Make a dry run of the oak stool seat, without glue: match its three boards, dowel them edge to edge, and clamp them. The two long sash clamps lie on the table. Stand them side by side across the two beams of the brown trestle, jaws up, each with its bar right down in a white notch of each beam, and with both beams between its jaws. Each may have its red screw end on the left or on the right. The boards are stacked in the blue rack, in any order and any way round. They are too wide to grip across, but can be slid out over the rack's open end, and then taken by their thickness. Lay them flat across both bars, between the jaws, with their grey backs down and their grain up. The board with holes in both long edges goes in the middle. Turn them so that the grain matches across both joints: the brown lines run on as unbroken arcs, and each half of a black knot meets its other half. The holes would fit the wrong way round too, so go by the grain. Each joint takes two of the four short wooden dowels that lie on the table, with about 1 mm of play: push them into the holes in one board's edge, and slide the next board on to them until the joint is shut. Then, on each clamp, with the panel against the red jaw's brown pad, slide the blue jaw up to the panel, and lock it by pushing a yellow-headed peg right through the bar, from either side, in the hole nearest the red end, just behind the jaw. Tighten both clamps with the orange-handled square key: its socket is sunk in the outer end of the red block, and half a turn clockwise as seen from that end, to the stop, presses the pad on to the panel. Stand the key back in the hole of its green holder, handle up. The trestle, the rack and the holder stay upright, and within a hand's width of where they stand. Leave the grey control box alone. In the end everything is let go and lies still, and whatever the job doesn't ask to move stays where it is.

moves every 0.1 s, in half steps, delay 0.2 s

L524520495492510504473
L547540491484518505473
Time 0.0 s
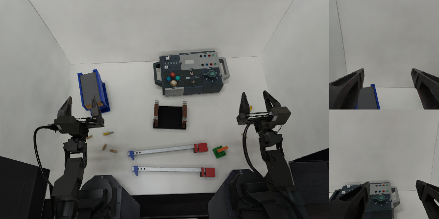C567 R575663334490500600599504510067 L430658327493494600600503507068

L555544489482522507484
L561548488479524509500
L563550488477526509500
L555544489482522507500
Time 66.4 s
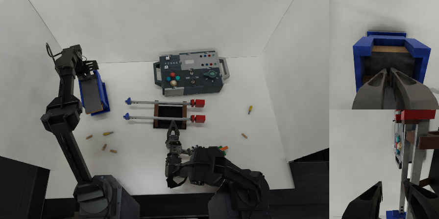C567 R507724328503501600500600499031 L404724383497600507596500529003

R500500500493492488495 L503474490510496503500
R504500500483484477495 L505446482520494505500
R506498500480478471500 L512448461527488510537
R510500503480478471500 L518466441529484510537
R510502505487486477500 L513486453522490507524
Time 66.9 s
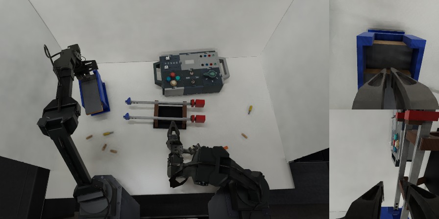C567 R507723327497507600509599493027 L405719380495599514595500532010

R512502505487486477500 L513498449524490505506
R512502503486482473500 L514504437528486506500
R514500505487486479500 L513504447524490505500
R518500505487484477500 L513506445528490504500
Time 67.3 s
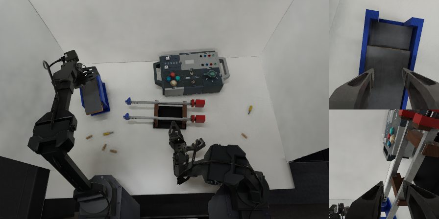C567 R508723327486519597528595485027 L409715369489594531591497542040

R520500501486478471500 L516510437534488502500
R526498502484474467500 L516506433540488498500
R530500502484474465500 L518508435540488496500
R534498502486474465500 L518510439541488492500
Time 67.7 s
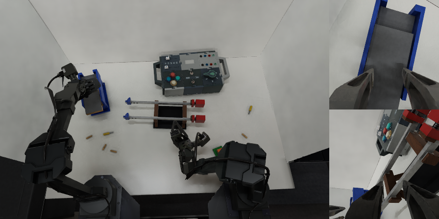C567 R511722326478530593545588482027 L412714358485585550587488548040

R538498500488472465500 L516512441541490490500
R544500501490472465500 L513514445539490488500
R548502501492472465500 L509512446537488486500
R550504501492472465500 L507514448535490482500
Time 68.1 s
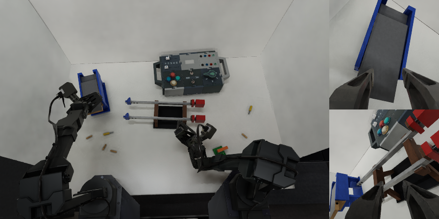C567 R517721326471541586563576485027 L416712349485572568583472548040

R556506499492472463500 L507518450533494482500
R560508498494474464500 L506528460529494478500
R564510498496474462500 L504534468528492474500
R570510500496474462500 L497544480522490469500
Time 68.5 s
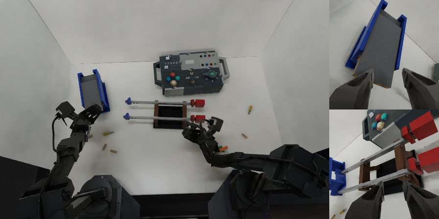C567 R527720325465552578581558497027 L418712340488552585573447543040

R576510498496476460500 L495552488518488465500
R582510499498480460500 L494552492516490463500
R582510499496480460500 L494548492514490461500
R556510499496488474500 L492538492508494474500
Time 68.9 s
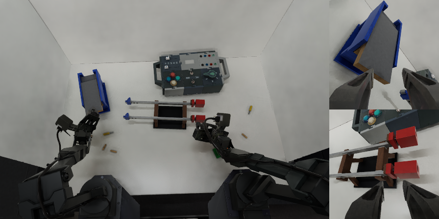C567 R538721325466560573591540510027 L418716338491541591560429538040

R558512499496492474500 L496536492505494476500
R566510498496488470500 L498536492508494470500
R562510502496492474500 L497534490506494474500
R570510500494494472500 L495532490508494474500
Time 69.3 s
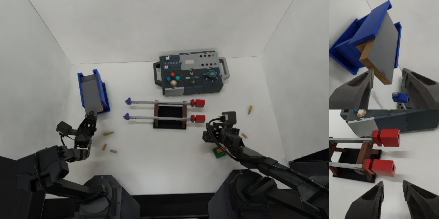C567 R551721324472566569596520521027 L418720339495532595542415531040

R572510498494492468500 L497532490510494471500
R570510498494496474500 L497528490508494474500
R572510498490498473500 L497526490508494474500
R576510498488496471500 L499528490510494473500
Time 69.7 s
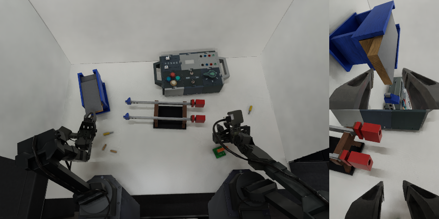C567 R563721324481571568597503525027 L417721338496525597527407525040

R572508500488498473500 L496524492510494475500
R574506506485496475500 L496520494512494473500
R576506508482494473500 L494520494514494469500
R564506508483500481500 L494518496512496475500
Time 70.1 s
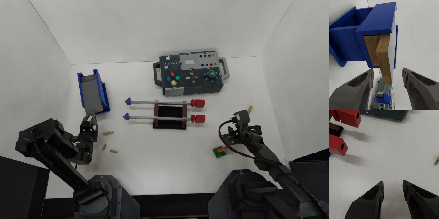C567 R574722322489577563595489530027 L418723338497518598512403519040

R554518505477496483500 L494518496505498486500
R550530505469488482500 L494516496
R550544505463486484500 L496516494
R544552505461486488500 L496514496
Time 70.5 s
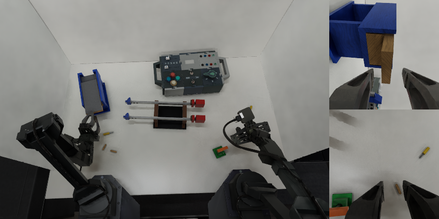C567 R585725322498586552590479539027 L418723338498511599500401511040

R538556504458484492500 L494516496
R536558504458482494500 L496514496
R536556504460482494500 L498508498
R532550504466486496500 L500502498
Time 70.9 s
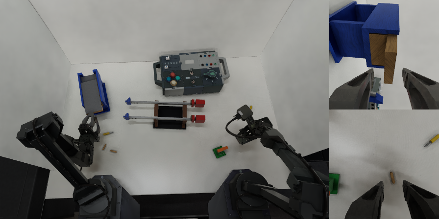C567 R591733322500595530582483554027 L417725337498512599499401512040

R528542504472488498500
R518526503482494499500
R516522505486496499500
R514522505486496501500
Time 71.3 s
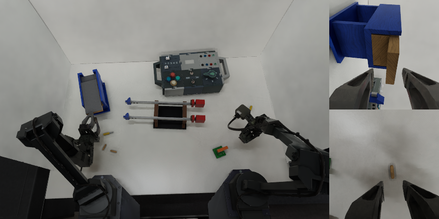C567 R595740321500599514576491564027 L417725337498512599499401512040

R516522503486496501500
R516520503488498501500
R514520503488498501500
R514520503488496499500
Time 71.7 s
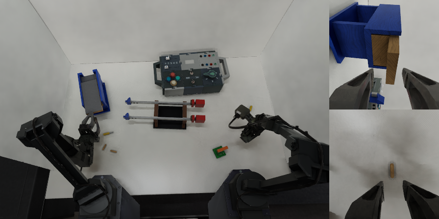C567 R597742321500600508574495568027 L417725337498512599499401512040

R514520503488496499500
R512516503492498500500
R510510505
R506508504
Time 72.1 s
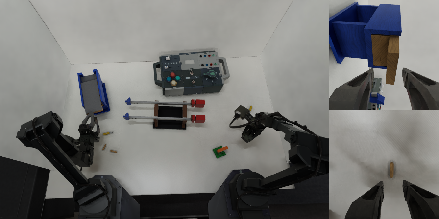C567 R598745321500600502571499571027 L417725337498512599499401512040

R506506504
R506506504
R506506504
R504504502
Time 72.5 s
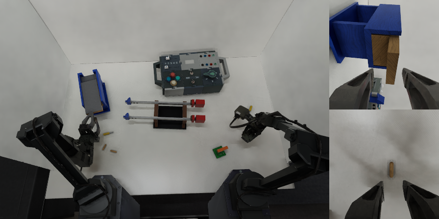C567 R599746321500600501571499571027 L417725337498512599499401512040

hold
hold
hold
hold
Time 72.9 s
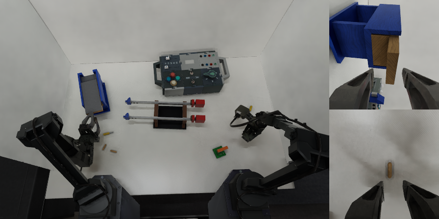C567 R599746322500600501571499570027 L417725337498512599499401512040

hold
R496518500 L499498512508498500500
R496532500500498502500 L501496522516498501500
R496536500 L502496526518500501500
R496524498 L507500520512502503500
R496522496498498500500 L503500518508502502500
